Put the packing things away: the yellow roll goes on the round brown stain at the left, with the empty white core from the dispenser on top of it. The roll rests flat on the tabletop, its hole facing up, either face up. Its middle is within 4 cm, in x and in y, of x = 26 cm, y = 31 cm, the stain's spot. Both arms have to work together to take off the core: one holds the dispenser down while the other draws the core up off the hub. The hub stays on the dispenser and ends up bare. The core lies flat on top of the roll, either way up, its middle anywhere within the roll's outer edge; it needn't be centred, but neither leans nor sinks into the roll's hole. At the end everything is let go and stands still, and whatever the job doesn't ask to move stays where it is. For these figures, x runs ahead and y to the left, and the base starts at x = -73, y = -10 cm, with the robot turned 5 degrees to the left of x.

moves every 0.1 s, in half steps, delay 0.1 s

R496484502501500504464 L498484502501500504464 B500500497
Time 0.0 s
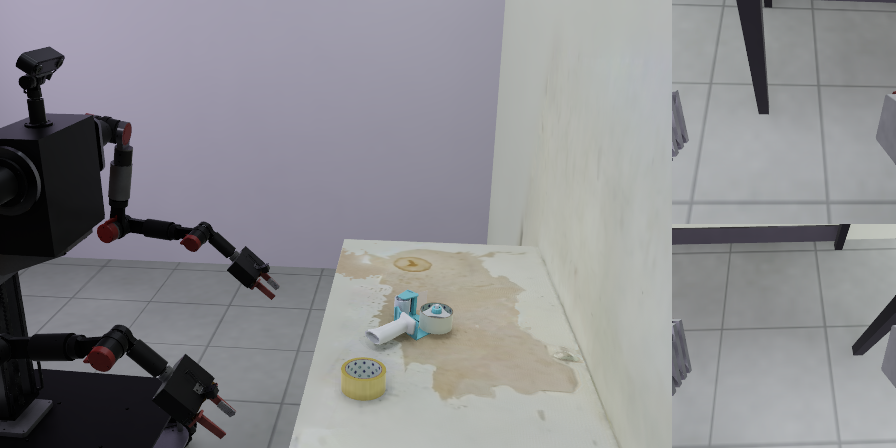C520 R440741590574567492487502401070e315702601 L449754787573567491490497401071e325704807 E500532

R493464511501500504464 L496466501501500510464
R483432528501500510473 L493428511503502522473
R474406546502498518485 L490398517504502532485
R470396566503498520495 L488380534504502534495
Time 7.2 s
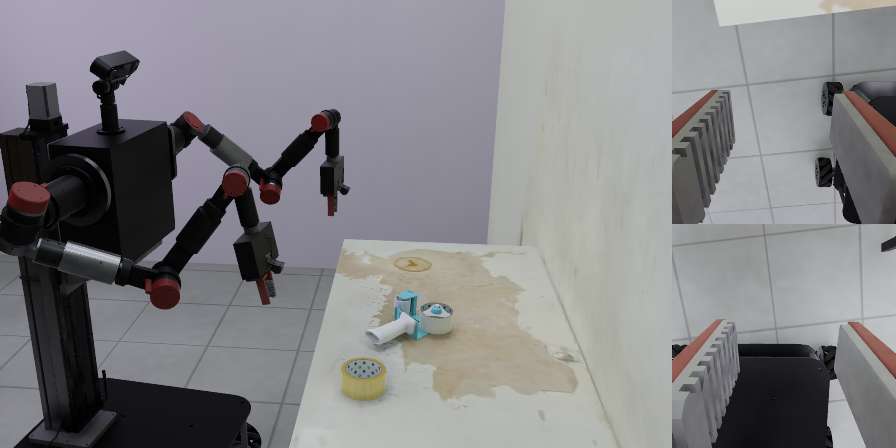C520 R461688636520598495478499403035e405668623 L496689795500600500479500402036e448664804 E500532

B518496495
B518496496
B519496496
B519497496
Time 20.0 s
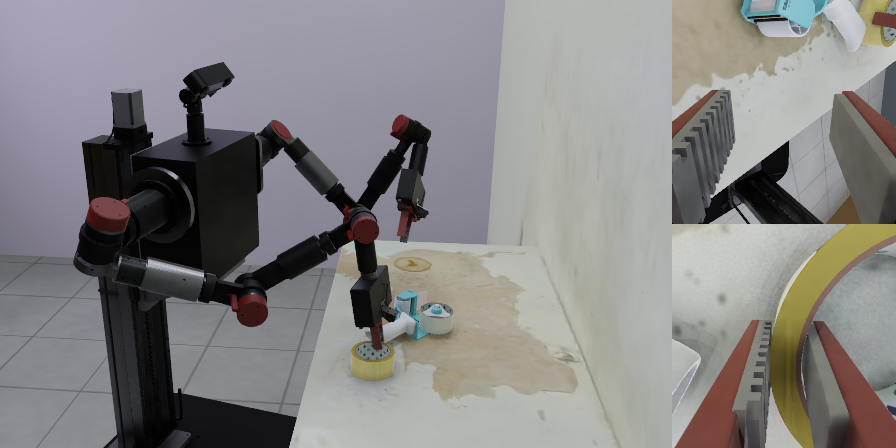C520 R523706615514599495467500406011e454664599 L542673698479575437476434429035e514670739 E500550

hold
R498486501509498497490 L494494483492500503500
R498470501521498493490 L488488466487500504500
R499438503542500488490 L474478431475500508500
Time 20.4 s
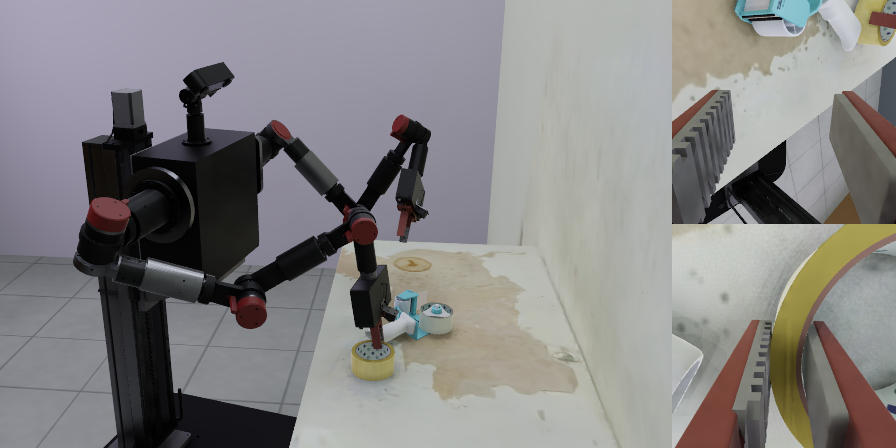C520 R523704615517599503468508406011e453666597 L541671695478572434477431432035e512672737 E500550

R497410503557500483490 L464472405466500512500e468530469
R494400500563502479490 L459470391462500513500e458538463
R492398501564500478490 L458474390460500513500
R488396502566500478490 L457476386458500514500
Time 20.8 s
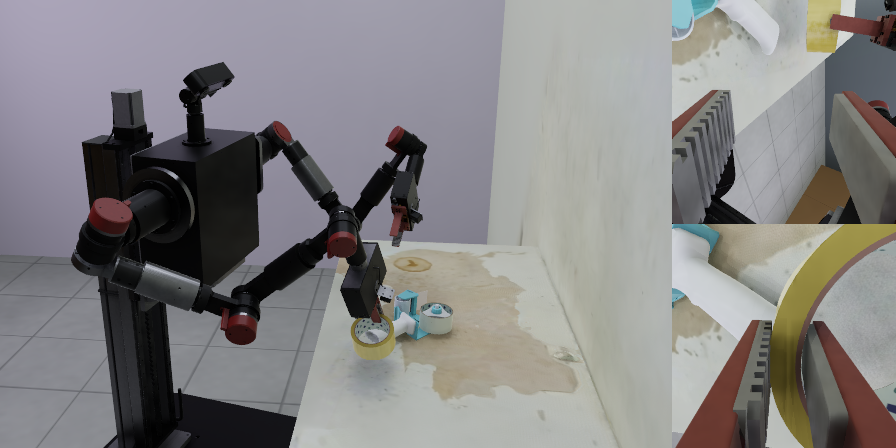C520 R522683616530584545473553420011e452669594 L533665673473550418484413453035e504677727 E500550

R485392501566500478490 L457478386460500513500
R483394499567500479490 L459482385460500513500
R481394500566500478490 L459486385460500513500
R477394499566500478490 L462490393463502515500
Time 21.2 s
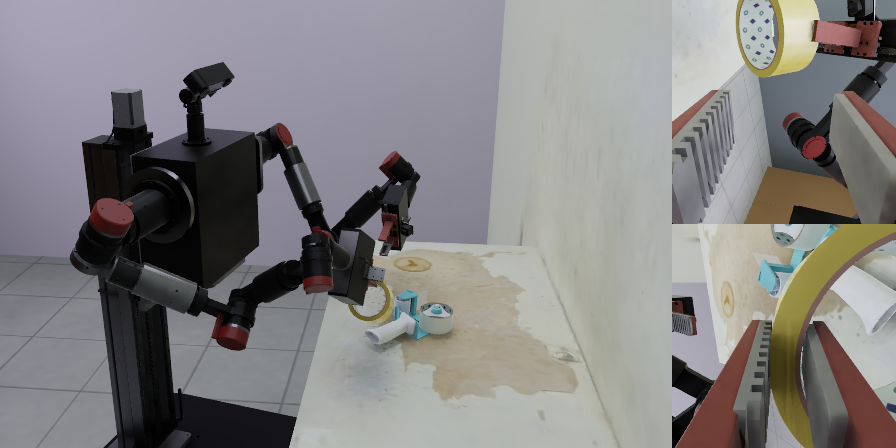C520 R519661616541547578484588455011e450671595 L525661649470520407492402481035e490683714 E500550

R472394499566498478490e484508520 L464492398465502514500
R474408498559498480490e482510521 L475496432476500510500
R476422498549500483490 L485498463487500506500e473512496
R487456498527500491490 L494500483e491510510
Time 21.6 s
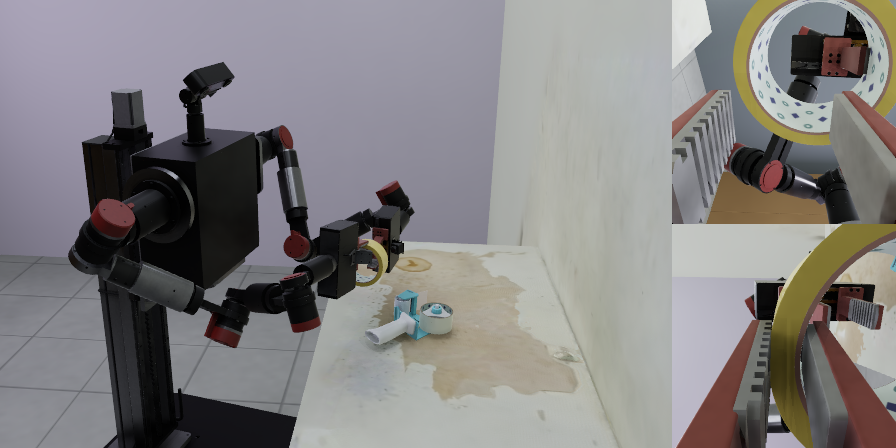C520 R513641616544504590499600496011e447671599 L519660633469501405500400499035e478685706 E500550

R496488501508500497490 L497500497
hold
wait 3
L494502489
L489502480
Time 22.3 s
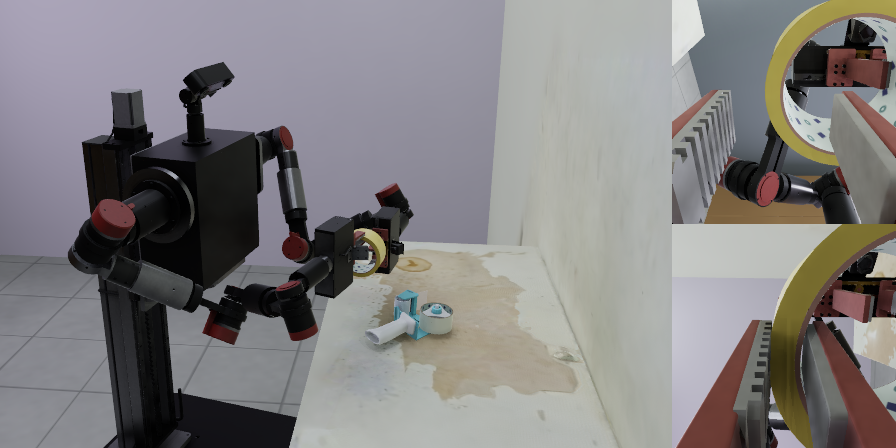C520 R513640616544501590499600500010e446671601 L519660632469500405500400500035e477686706 E500550

L481504462
L476506449e477508495
L480502452498498501465e482510504
L485504461500498500465
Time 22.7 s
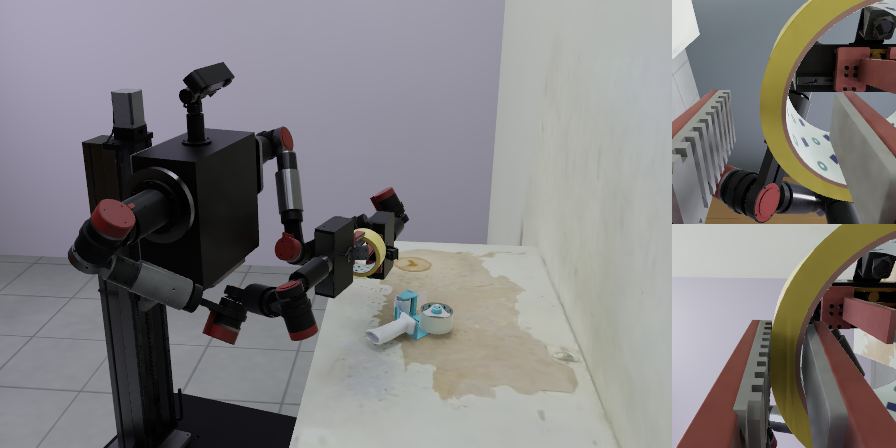C520 R513640616544501590499600500010e446671601 L515660623469500405500400501026e474686705 E500550

L492502475500500500475
L496500489500500500487
L499500498500500500490e506510517
L498500501500500500490e508510518
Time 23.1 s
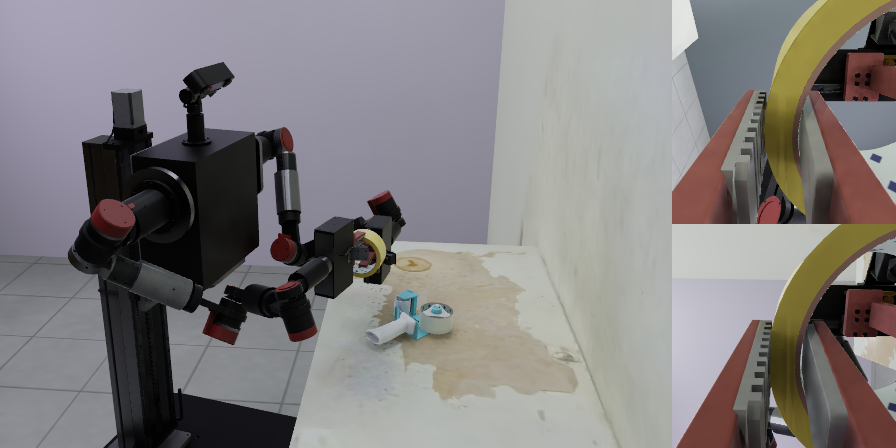C520 R513640615545500589500600500011e446671601 L514661620470500405500400500011e473687705 E500550

L498500501500500500490
hold
R500500500500500500524
R500500500500500500524
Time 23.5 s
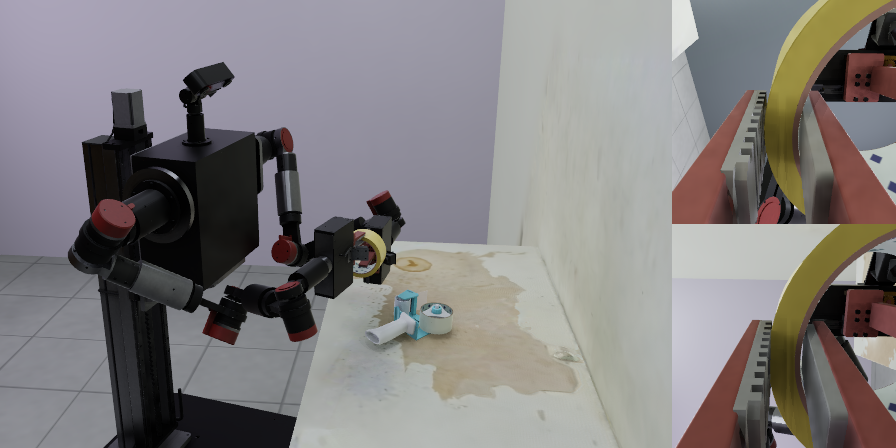C520 R513640616545500590500600500016e446671601 L514661620470500405500400500011e473688706 E500550

R500500500500500500517
R500500500500500500505
hold
hold
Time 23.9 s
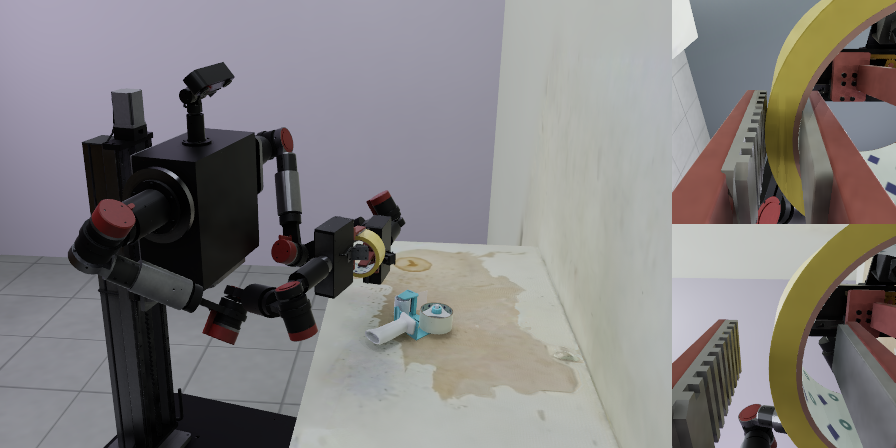C520 R513640616545500590500600500033e447671600 L514661620470500405500400500011e474688707 E500550

hold
R498500494 L501500502
R497500491 L501500504
R495508474493498498528 L510502528503502497490
R495516460488494496528 L517502551509502495490e535510541
R512542479470488487519e514514434 L529504585520502491490e558508559
R531566504453482480507e511514433 L537508610528502488490
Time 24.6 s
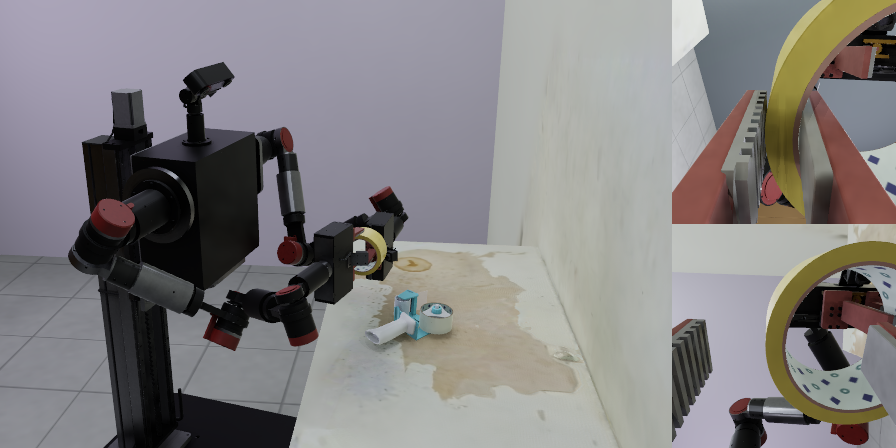C520 R513645611540508591505599489061e449672593 L516662630467508406497400492011e481688714 E500550

R544582531444480479500 L543510621531502485490
R551588550442478478500 L546512624535502484490
R550588559441476476500 L546510624535504484490
R550586559441476476500 L546512624532504483490
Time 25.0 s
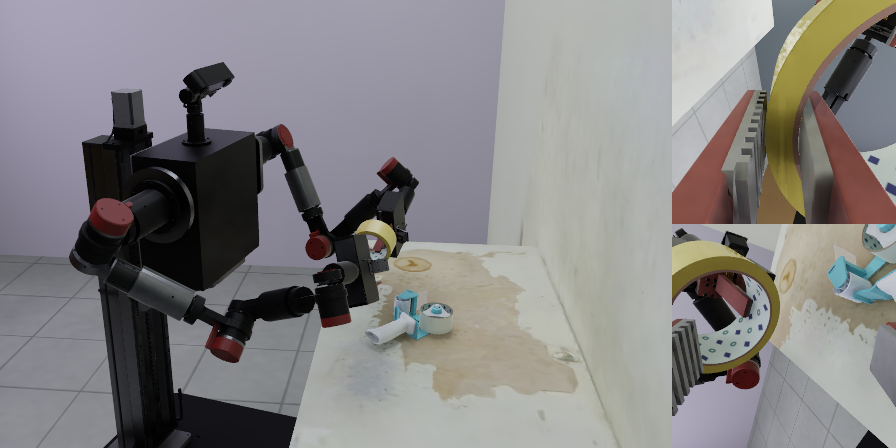C520 R522663620529541587527583452061e452672586 L525664656468534412486406469011e497685728 E500550

R548588560441478476500 L547514626532502483490
R546590560441478476500 L547516626535502484490
R542592560439476476500 L547518626535502486490
R538592557439476476500 L547518626535502484490
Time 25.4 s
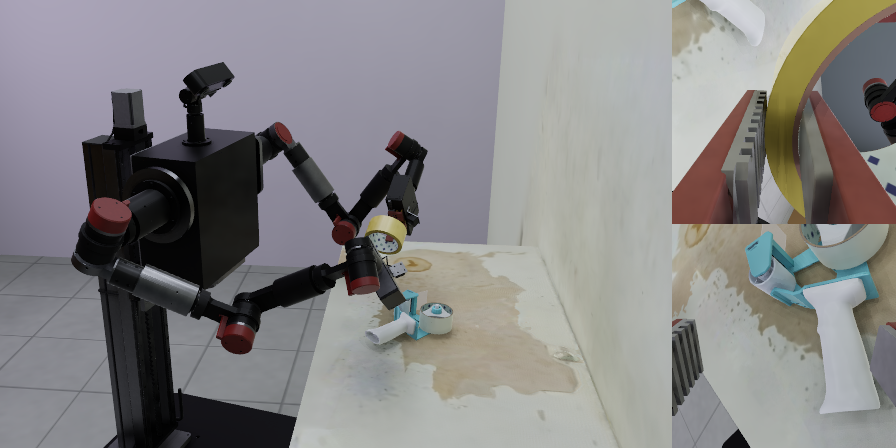C520 R532682633526570566550549429061e454669587 L535668682471558424475419447011e510676744 E500550

R529590547448480478500 L544520624535502484490
R521588542453482480500 L544522624533502485490
R510566524471488489500 L547524626533502487490
R504542511485494494500 L546526624535502486490e514454584
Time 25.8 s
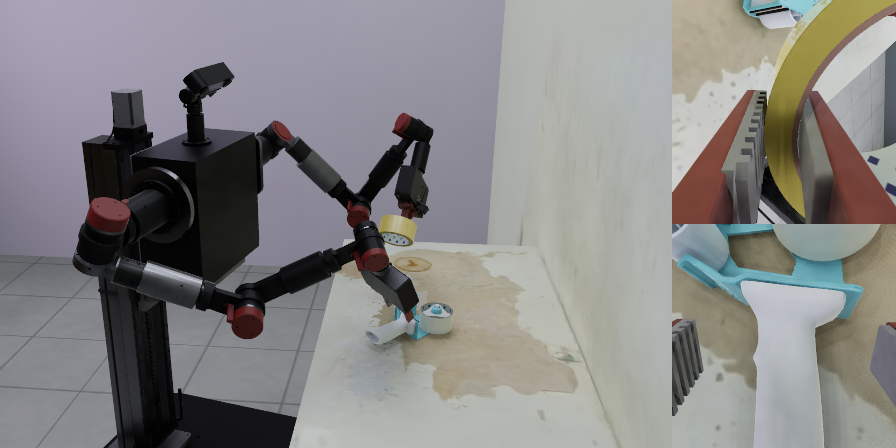C520 R537699641529585545564517425061e454667592 L544673709478578441465437430011e516667760 E500550

R503522503 L544530622535502484490e506458585
R501508502 L544532624535502484490
L544538624535502486490
L544542622533502487490
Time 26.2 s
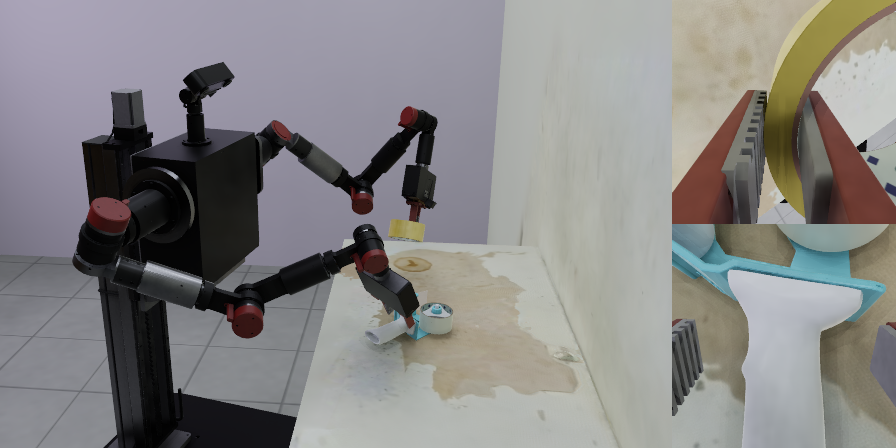C520 R538702641530585542565514425061e454668593 L554680735487592464457462418011e516660775 E500550

L542548617533502487490
L540558613535500486490
L533570597533502487490
L528580581532502487490
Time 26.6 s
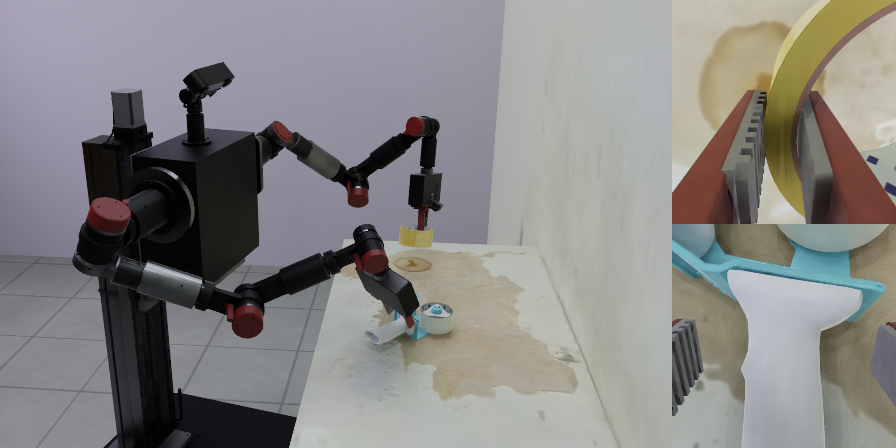C520 R538702641530585542565514425061e454668593 L562692758496599488453488413011e512659786 E500550

L517564551522500490490
L507544527513500494490
L501522508506502498490
L501506502
